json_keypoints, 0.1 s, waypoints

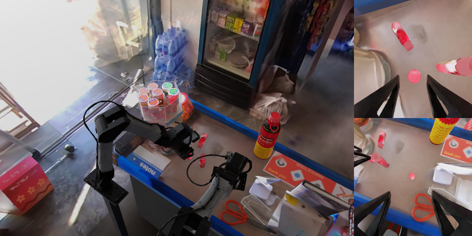R 296 -200 153, 53 21 -82, 37 -93 1, 85. L 367 55 53, 55 -18 -82, -31 -95 0, 55. Camera -332 -415 1198, 54 41 -74, 61 -79 0
{"right": {"points": [231.9, -224.9, 251.6, 276.5, -151.5, 152.8, 315.5, -248.7, 153.7]}, "left": {"points": [300.8, 75.7, 151.2, 355.1, 18.8, 53.1, 378.1, 90.6, 53.1]}}

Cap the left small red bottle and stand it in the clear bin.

{"right": {"points": [230.6, -224.7, 251.7, 275.8, -149.7, 154.1, 315.6, -247.5, 154.5]}, "left": {"points": [301.7, 74.0, 152.0, 355.7, 17.8, 53.4, 377.9, 89.5, 53.2]}}
